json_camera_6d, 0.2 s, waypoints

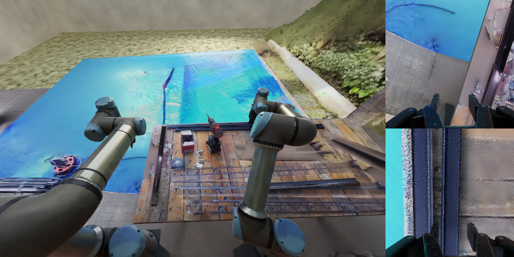R 467 -29 1235, 2 69 72, 2 72 -69, 46. L -378 108 884, 1 69 72, 94 -25 23, 48. Camera 928, -1 -69 -72
{"right": {"position": [0.467, -0.029, 1.235], "rotation": [1.000, -0.028, 0.004, 0.023, 0.720, -0.694], "gripper": 0.046}, "left": {"position": [-0.378, 0.108, 0.884], "rotation": [-0.337, -0.676, 0.655, 0.942, -0.246, 0.230], "gripper": 0.048}}

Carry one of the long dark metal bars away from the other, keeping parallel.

{"right": {"position": [0.467, -0.026, 1.237], "rotation": [1.000, -0.026, 0.003, 0.021, 0.718, -0.696], "gripper": 0.045}, "left": {"position": [-0.378, 0.107, 0.884], "rotation": [-0.337, -0.676, 0.656, 0.942, -0.245, 0.231], "gripper": 0.048}}
